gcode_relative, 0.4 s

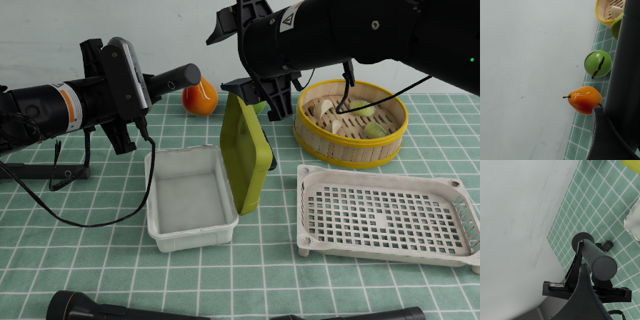R 435 34 294, 65 53 -54, -44 -31 -84, 47. L 504 143 214, 78 -54 -31, -51 -27 -82, 22. Camera 12 30 522, 74 -3 -67, -2 -100 2

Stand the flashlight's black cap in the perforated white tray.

T1 G91 G1 X1.6 Y-0.6 Z-1.5 A-0.3 B0.1 C-0.4 S47.8
T2 G91 G1 X0.0 Y0.0 Z0.0 A0.0 B0.0 C0.0 S0.0
